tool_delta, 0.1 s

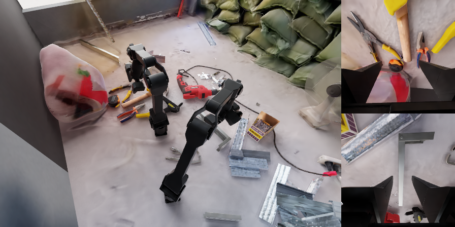R 245 732 512, 0 100 0, -81 0 -58, 42. L -220 699 739, -33 94 0, 37 13 -92, 86. Camera 825, 0 79 61, 100 0 0

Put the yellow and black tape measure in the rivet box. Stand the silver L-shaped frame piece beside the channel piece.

R500500500500500500499 L443481527491496512499
